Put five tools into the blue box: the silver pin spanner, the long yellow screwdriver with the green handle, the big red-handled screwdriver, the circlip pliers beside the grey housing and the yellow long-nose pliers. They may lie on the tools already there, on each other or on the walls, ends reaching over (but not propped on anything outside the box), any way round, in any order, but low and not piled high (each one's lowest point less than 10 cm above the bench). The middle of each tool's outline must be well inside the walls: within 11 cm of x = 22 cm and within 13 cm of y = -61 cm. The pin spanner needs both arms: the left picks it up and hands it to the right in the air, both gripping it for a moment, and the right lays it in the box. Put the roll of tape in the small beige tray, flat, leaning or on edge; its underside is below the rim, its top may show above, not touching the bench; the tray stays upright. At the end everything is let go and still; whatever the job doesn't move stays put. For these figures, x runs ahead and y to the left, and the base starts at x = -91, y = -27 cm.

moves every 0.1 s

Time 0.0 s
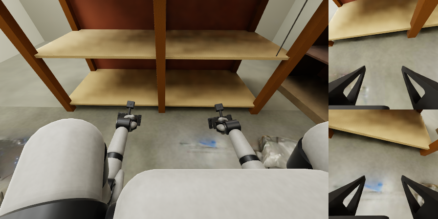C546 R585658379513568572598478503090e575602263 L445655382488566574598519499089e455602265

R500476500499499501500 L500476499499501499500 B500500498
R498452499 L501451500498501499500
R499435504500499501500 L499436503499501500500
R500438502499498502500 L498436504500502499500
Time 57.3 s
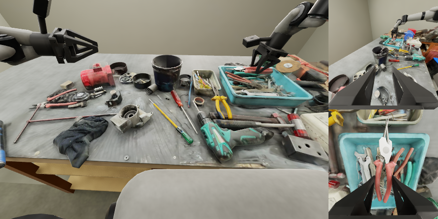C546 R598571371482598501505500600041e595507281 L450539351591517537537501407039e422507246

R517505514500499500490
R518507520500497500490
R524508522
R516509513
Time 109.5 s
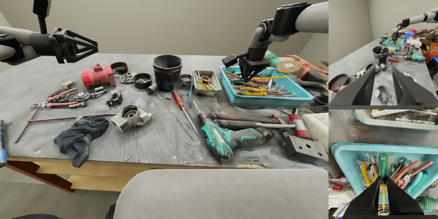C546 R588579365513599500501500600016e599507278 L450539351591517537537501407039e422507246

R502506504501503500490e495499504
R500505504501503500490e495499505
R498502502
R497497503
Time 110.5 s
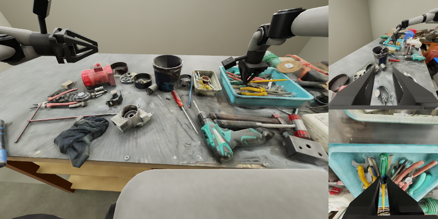C546 R589582365512599499504500600016e598507279 L450539351591517537537501407039e422507246

R500498500
R500498500
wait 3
R500502500
R500505500
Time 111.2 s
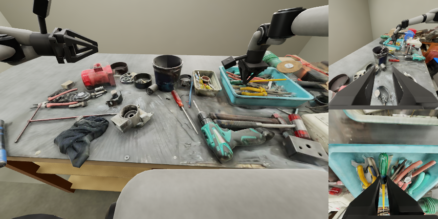C546 R589582366512599500504499600016e598507279 L450539351591517537537501407039e422507246

R500508499
R500508499
R500511498
R499511498
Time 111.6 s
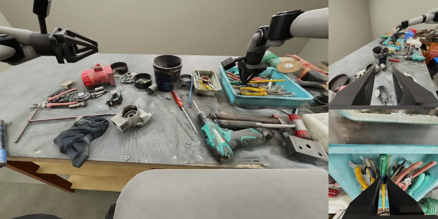C546 R589583366512599501504498600016e598508279 L450539351591517537537501407039e422507246

R499511498
R499511498
R500511498
R500512497
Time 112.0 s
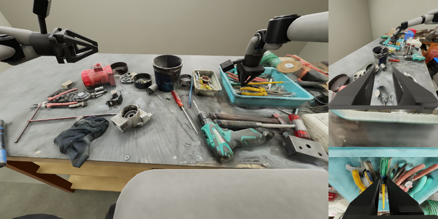C546 R589586367512599502504498600016e598509280 L450539351591517537537501407039e422507246

R500509497498500500514
R500506497498500500512
R499504498499500500510
R501503498
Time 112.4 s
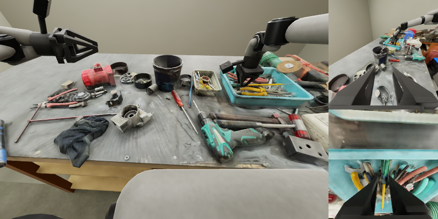C546 R588587367512599501504498600026e598509281 L450539351591517537537501407039e422507246

R501504497
R500503497
R501503498
R500502499
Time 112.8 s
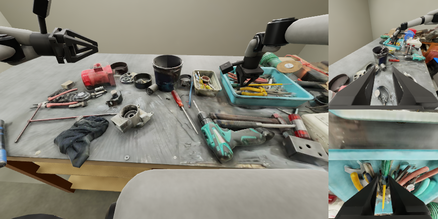C546 R589588366512599501504499600026e598510281 L450539351591517537537501407039e422507246

hold
hold
hold
hold
R498478499500495500500
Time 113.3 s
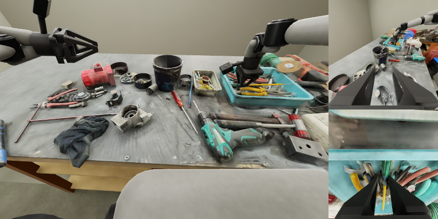C546 R588588366512599500503500600026e598509280 L450539351591517537537501407039e422507246

R496458499500491500500
R490455499500485500500
R487462500502482501500
R481479495500480501500
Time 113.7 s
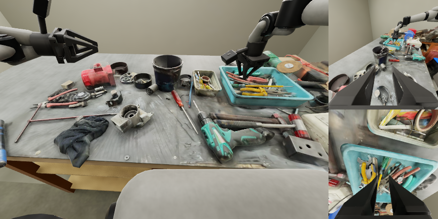C546 R583574365510599502481499598026e598505276 L450539351591517537537501407039e422507246

R479487493499480500500
R475490493499480500500
R472490494500480501500
R472491494500480501505
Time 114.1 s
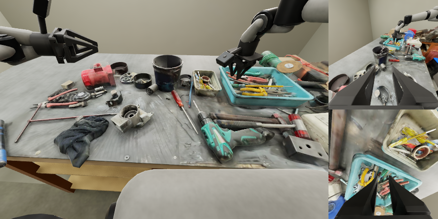C546 R573573362507600503455501589027e599504275 L450539351591517537537501407039e422507246

R472493493500480500505
R471495493500480500500
R469495493500479500500
R468495494500479501500
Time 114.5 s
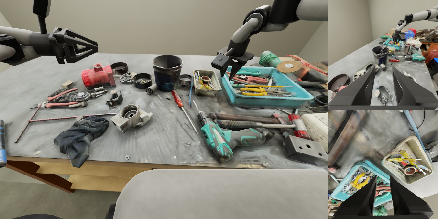C546 R562572358505600504432501573030e598504276 L450539351591517537537501407039e422507246

R467497494500479501500
R468498494500480500500
R467499492499479500500
R466498492499479501505
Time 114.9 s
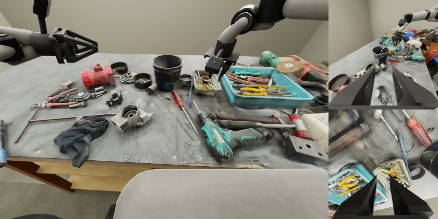C546 R549571355503600504414500551032e596505280 L450539351591517537537501407039e422507246

R468498493500479500505
R469499493500479500500
R469499493499479500500
R470500494499480499500
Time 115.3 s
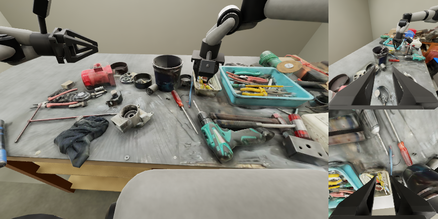C546 R536572352500600503403500524035e592507285 L450539351591517537537501407039e422507246

R472501495499481499500
R473503494499480499500
R474505495499480499500
R478507496500481499500e481503514
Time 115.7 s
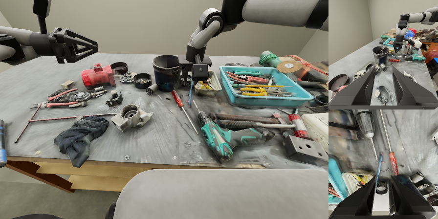C546 R525574349500600501400500496035e586510292 L450539351591517537537501407039e422507246

R482508497500484499500e482502511
R486506498500488499500
R488505499500490500505
R492506500500492500505
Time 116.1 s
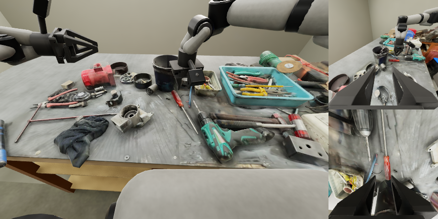C546 R519577347501600500402501479038e581512295 L450539351591517537537501407039e422507246

R494505501500494500500
R495504501500495500500
R495503501501495500500
R495503501501494500500
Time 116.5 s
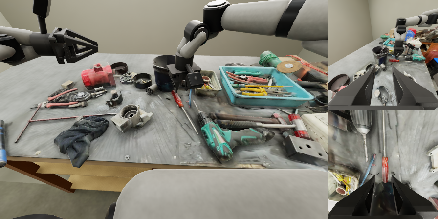C546 R518580347501600500404501472039e580514297 L450539351591517537537501407039e422507246

R495503500500494500500e492500503
R496502501500497500500e493498502
hold
R501497502
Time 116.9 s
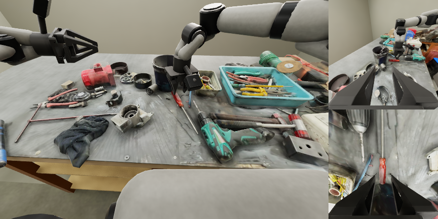C546 R516581347500600499405500468039e578515298 L450539351591517537537501407039e422507246

R501497502
R501497502
R501498502
R501498501
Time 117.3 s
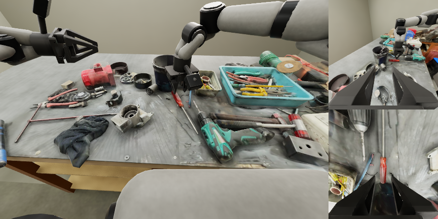C546 R516581347501600499405500468039e578515298 L450539351591517537537501407039e422507246

R500499501
hold
R499510503
R498522506501500501500
R498529503
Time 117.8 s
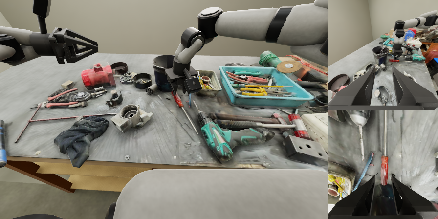C546 R517586349501600501405502468039e578517299 L450539351591517537537501407039e422507246

R498529500
R496520498
R496513498
R496505498
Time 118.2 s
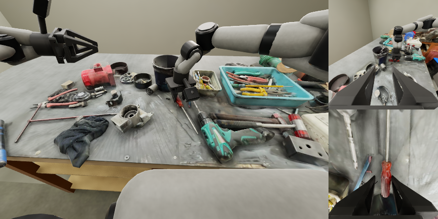C546 R517594350501600501405501468039e579522301 L450539351591517537537501407039e422507246

R496501498
R496500498500500500461
R497499498500500500461
R498499499500500500478
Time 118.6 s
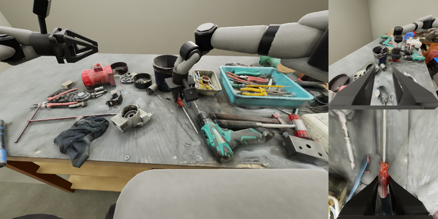C546 R516594349501600501405501468023e578522301 L450539351591517537537501407039e422507246

R499499499500500500478
R500500499500500500478
hold
R500491498
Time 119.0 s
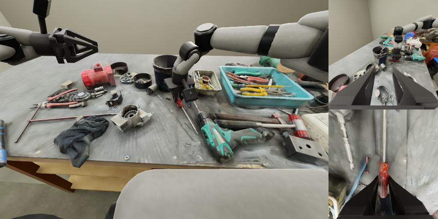C546 R516594349501600501405501468023e578521301 L450539351591517537537501407039e422507246

R498481495
R495463491
R496449491
R499465496
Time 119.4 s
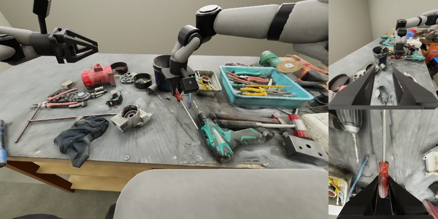C546 R513580345500600501405500468023e578515298 L450539351591517537537501407039e422507246

R502487500
R504502499
R504501500
R503500500
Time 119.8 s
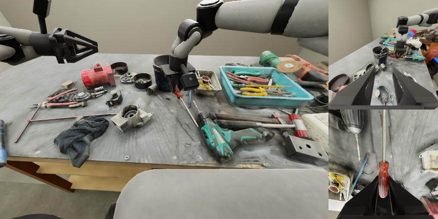C546 R513579345500600501405500468023e578513297 L450539351591517537537501407039e422507246

R503500500
R503499500
R502499500
hold
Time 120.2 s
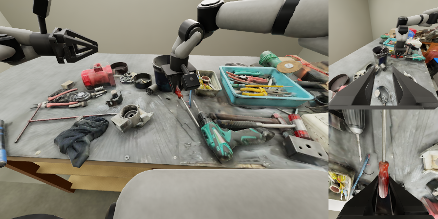C546 R513579345500600501405501468023e578512297 L450539351591517537537501407039e422507246

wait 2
R514495504499508500490
R527491507499516500490
R535487511499521500490
R534484511499521500490
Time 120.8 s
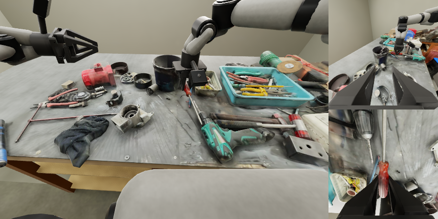C546 R524577347501600498401500489023e583510293 L450539351591517537537501407039e422507246

R533486510499521500490
R535487511499521500490
R536489511499521500490
R536490512499521501490
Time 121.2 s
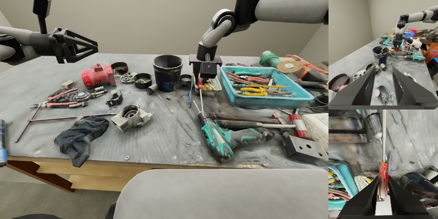C546 R537573351500600496401501517023e589507287 L450539351591517537537501407039e422507246

R523493509500513500490
R523494509500513500490
R527494509499517501490
R522495508500513501490e502492492
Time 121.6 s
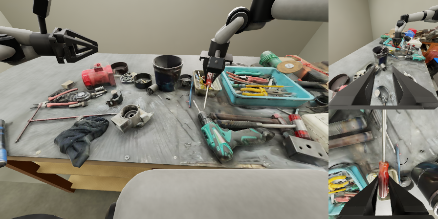C546 R545572353499600494405501533023e592506284 L450539351591517537537501407039e422507246

R528495510500514500490e502493492
R527494511500517502490
R519494509501513502490
R527495509500514501490
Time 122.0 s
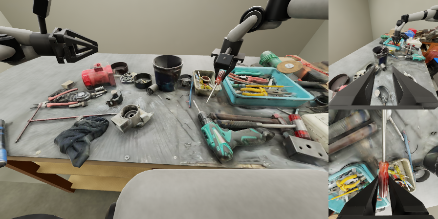C546 R557572356497600494414501551023e594505281 L450539351591517537537501407039e422507246

R530496510499517501490
R523497508500513501490
R526498507500514501490
R530498509499518501490
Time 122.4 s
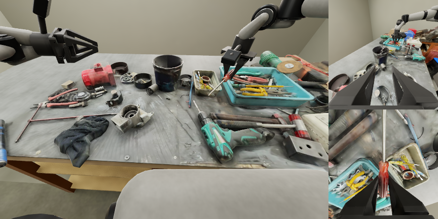C546 R566571359495600494426501567023e595505279 L450539351591517537537501407039e422507246

R523498508500513501490
R527499508500514501490
R530499509499517502490
R523499508499513502490
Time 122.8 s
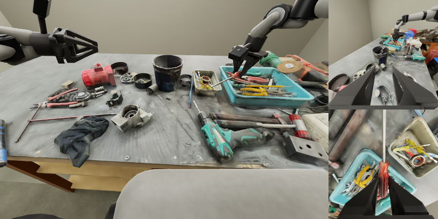C546 R577571362493600494440501580023e597505279 L450539351591517537537501407039e422507246

R526499507500514501490
R529497510500517502490
R521497508500513502490
R525498508500514502490
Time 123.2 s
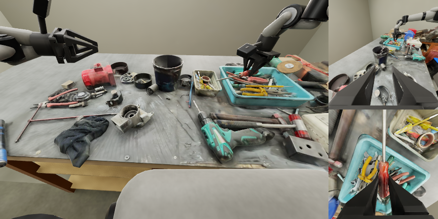C546 R587572364491599494457501590023e598506279 L450539351591517537537501407039e422507246

R529498509500517502490
R523497508500513501490e496499503
R522498508500513502490e496500505
R526498511501516502490
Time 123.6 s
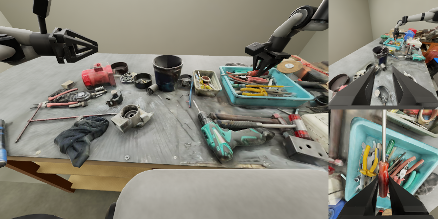C546 R597573366489599495473502596023e598507280 L450539351591517537537501407039e422507246

R518497509501512501490
R520503508500512501490
R523506509500514502490
R523507507500513502490
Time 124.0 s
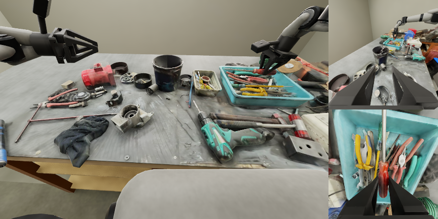C546 R607574370486599498493501600023e597510282 L450539351591517537537501407039e422507246

R515510505500510501490
R510511505501508501490
R508510506502506501490
R507509506501505501490
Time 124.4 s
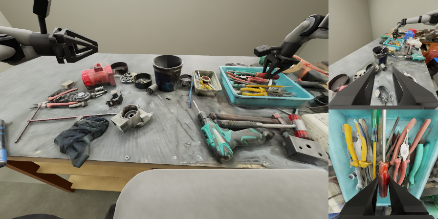C546 R612578370486599499503501600023e598512284 L450539351591517537537501407039e422507246

R506506506501505501490
R504504505501504501490
R503503505502504501490
R505503505502504501490
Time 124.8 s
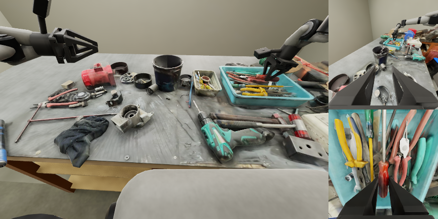C546 R614581371485599500507501600023e598514285 L450539351591517537537501407039e422507246

R505504505501504500490
R505503505501503500490
R501501505
R500498504
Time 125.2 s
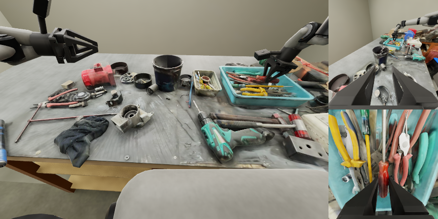C546 R615583371484599500510502599023e597515286 L450539351591517537537501407039e422507246

R501497504
R501498504
R500498503
R500497503
R500498502
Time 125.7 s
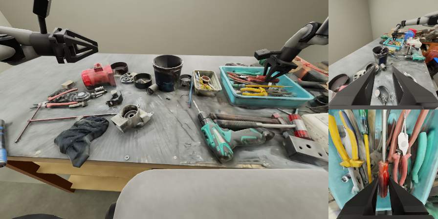C546 R616583372485599501510501599023e597515286 L450539351591517537537501407039e422507246

hold
R500498502
R500498501
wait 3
R500503499
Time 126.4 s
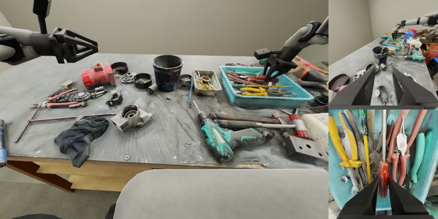C546 R615582372484599501510500599023e597515286 L450539351591517537537501407039e422507246

R500506500
R499504500
R500506499
R500506499
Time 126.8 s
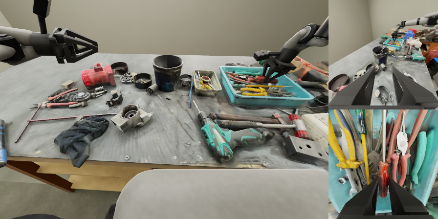C546 R616584373484599502511500599023e597516286 L450539351591517537537501407039e422507246

R500504499
R499506499
R498507499
R499505499
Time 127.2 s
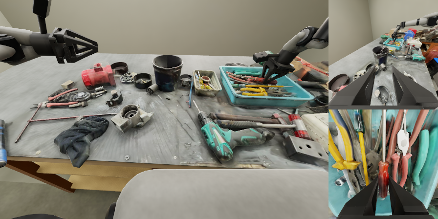C546 R616586373484599502511500599023e597516286 L450539351591517537537501407039e422507246

R499506499
R499506499
R499505499
R499502499500500500514
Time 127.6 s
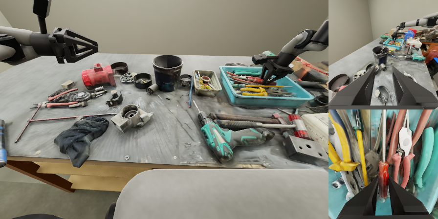C546 R616588373484599502511500599023e598517287 L450539351591517537537501407039e422507246

R499501500500500500512
R498501500499499500510
R498501499
R499501498
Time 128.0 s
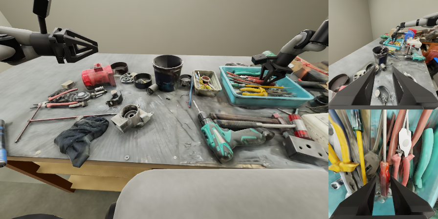C546 R616588373485599502511499599033e598517287 L450539351591517537537501407039e422507246

hold
hold
hold
hold
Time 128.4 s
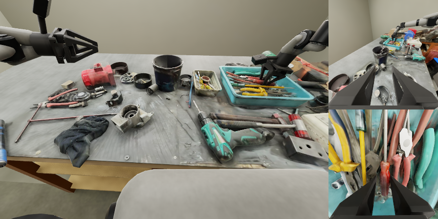C546 R616588373484599502511500599033e597517287 L450539351591517537537501407039e422507246

hold
R499477500
R499454500500500499500
R496438502502501495500
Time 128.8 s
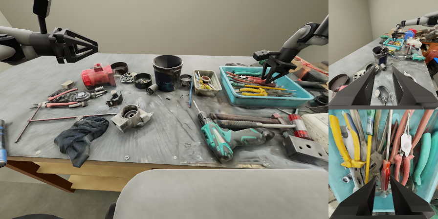C546 R615580371486599499511503599033e596514286 L450539351591517537537501407039e422507246

R494432503503501492500
R489437499501499490500
R488442498500500489500
R491465500500499493500
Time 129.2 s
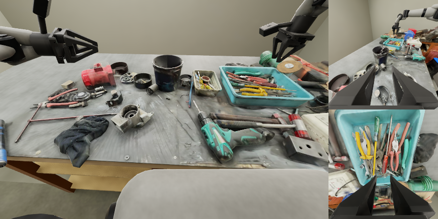C546 R611557371498600500511500599033e593504282 L450539351591517537537501407039e422507246

R495485502
hold
R502500499
R502498499
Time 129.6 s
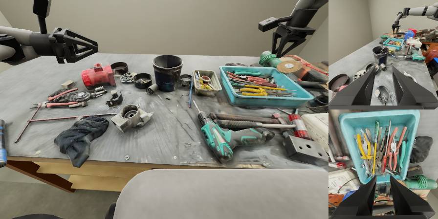C546 R610555372499600500510500599033e591502281 L450539351591517537537501407039e422507246

R502498499
R501498499
hold
hold
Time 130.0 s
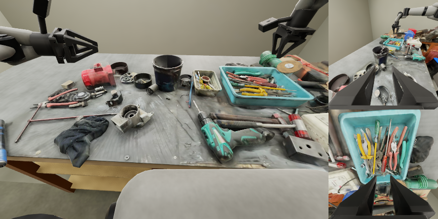C546 R610555371499600500510500599033e591503281 L450539351591517537537501407039e422507246

hold
hold
hold
hold
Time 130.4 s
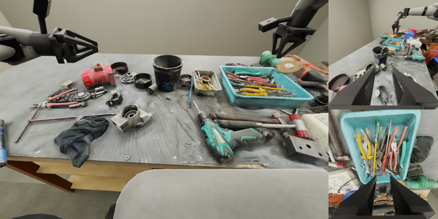C546 R610555371499600500510500599033e591503281 L450539351591517537537501407039e422507246

hold
hold
hold
hold
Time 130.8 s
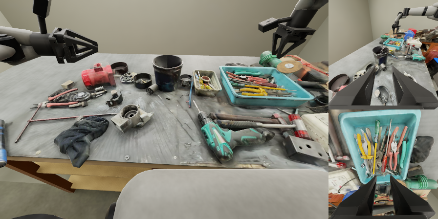C546 R610555371499600500510500599033e591503281 L450539351591517537537501407039e422507246

done
